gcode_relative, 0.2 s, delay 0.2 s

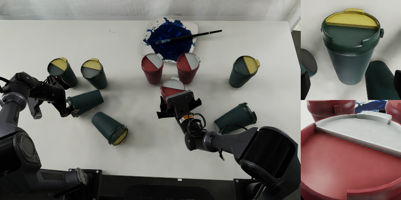R 329 -17 84, 84 34 -43, 36 -93 -3, 78. L 296 367 121, 23 -22 -95, 86 50 9, 99. Camera -2 -13 843, 38 10 -92, 6 -99 -8

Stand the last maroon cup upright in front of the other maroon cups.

T1 G91 G1 X-0.3 Y0.1 Z-3.0 A0.1 B-0.4 C0.2 S60.2
T2 G91 G1 X0.0 Y0.0 Z0.0 A0.0 B0.0 C0.0 S99.5
